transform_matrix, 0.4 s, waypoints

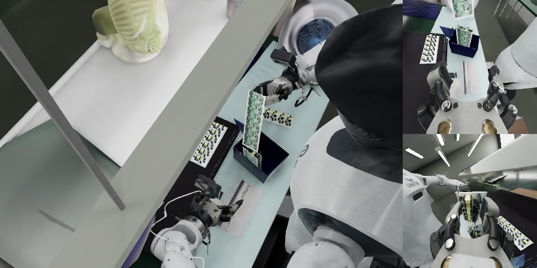R 300 -171 348, 34 92 21, 89 -24 -39, 44. L 265 83 200, -17 -93 -34, -97 10 20, 88. Camera 169 409 1187, 23 -42 -88, -87 -49 0
right matrix: 0.309 0.889 0.338 0.300 -0.316 -0.240 0.918 -0.171 0.897 -0.390 0.207 0.348; gripper: 0.044
left matrix: 0.149 -0.974 -0.168 0.265 -0.365 0.104 -0.925 0.083 0.919 0.200 -0.340 0.200; gripper: 0.088

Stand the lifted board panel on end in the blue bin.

right matrix: 0.123 0.958 0.260 0.247 0.070 -0.269 0.961 -0.186 0.990 -0.100 -0.100 0.305; gripper: 0.000
left matrix: -0.053 -0.959 -0.279 0.246 -0.396 0.276 -0.876 0.093 0.917 0.064 -0.394 0.181
